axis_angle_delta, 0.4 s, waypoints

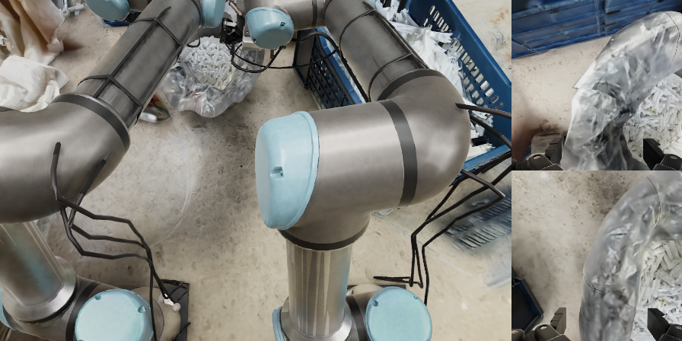R 608 4 109, 0 5 -100, 9 99 5, 88. L 630 213 157, 0 6 -100, -11 -99 -6, 88. Camera 14 -4 978, 32 0 -95, -1 -100 -1

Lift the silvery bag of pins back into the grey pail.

right position: 0.0 -0.1 10.0; gripper: 8.8
left position: 0.0 0.1 9.9; gripper: 8.8
